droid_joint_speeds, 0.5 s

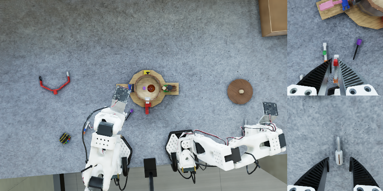R joints 86 13 7 70 -12, 16 -333 27, 0 0 -100, -16 -99 0, 23. L joints 15 -49 46 85 -97, 112 71 75, 13 -6 -99, -45 -89 -1, 5. Camera 156 -9 696, 1 1 -100, -10 -100 -1

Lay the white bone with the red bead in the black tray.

[0.00, 0.00, 0.00, 0.00, 0.00, 0.80, -1.71, 0.44, -0.13, -0.29, -0.21, 1.00]
